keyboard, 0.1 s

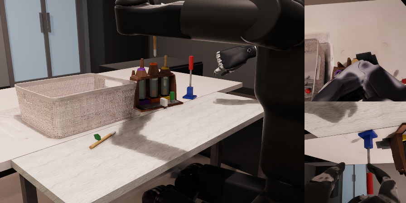R 272 233 1194, -37 65 67, -87 0 -49, 35, tips 7 92 171, 8 148 180, -12 101 122, -23 102 122, -37 101 124. L 11 64 1181, -40 70 59, 81 -3 58, 8, tips 29 116 161, 30 150 165, 30 111 106, 50 114 101, 65 118 97. Camera 357, 0 28 96, 100 0 0

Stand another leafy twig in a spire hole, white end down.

R> z5 L> a1 f3 w2 x8
